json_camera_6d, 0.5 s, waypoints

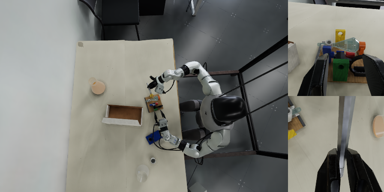R 35 -58 1063, -70 43 57, -71 -38 -59, 10. L 97 114 1076, -27 -90 34, 96 -27 6, 38. Camera 1143, 0 -25 -97
{"right": {"position": [0.035, -0.058, 1.063], "rotation": [0.031, 0.818, -0.574, -0.713, -0.384, -0.587], "gripper": 0.010}, "left": {"position": [0.097, 0.114, 1.076], "rotation": [-0.043, -0.346, -0.937, 0.961, -0.270, 0.056], "gripper": 0.038}}

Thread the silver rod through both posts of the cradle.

{"right": {"position": [0.025, -0.112, 1.114], "rotation": [0.065, 0.961, -0.270, -0.643, -0.167, -0.747], "gripper": 0.000}, "left": {"position": [0.096, 0.114, 1.076], "rotation": [-0.041, -0.348, -0.936, 0.960, -0.273, 0.059], "gripper": 0.038}}
